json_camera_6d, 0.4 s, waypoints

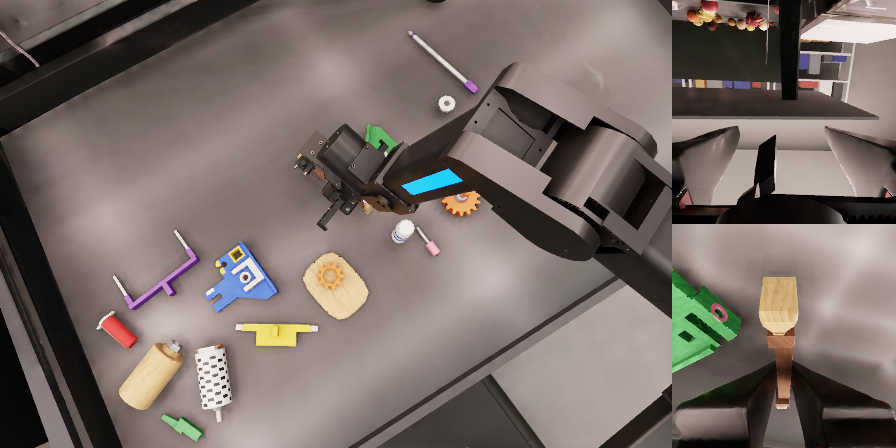R 6 -67 761, -30 -6 95, -62 77 -15, 11. L -160 237 270, -61 -75 27, -79 61 -7, 84. Camera 767, -1 -19 -98
{"right": {"position": [0.006, -0.067, 0.761], "rotation": [0.725, 0.635, 0.265, -0.621, 0.770, -0.146], "gripper": 0.011}, "left": {"position": [-0.160, 0.237, 0.270], "rotation": [0.115, 0.257, 0.960, -0.786, 0.614, -0.071], "gripper": 0.084}}

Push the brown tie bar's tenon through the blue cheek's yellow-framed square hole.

{"right": {"position": [0.004, -0.070, 0.765], "rotation": [0.710, 0.646, 0.280, -0.635, 0.759, -0.141], "gripper": 0.000}, "left": {"position": [-0.159, 0.237, 0.270], "rotation": [0.115, 0.257, 0.960, -0.786, 0.614, -0.071], "gripper": 0.084}}
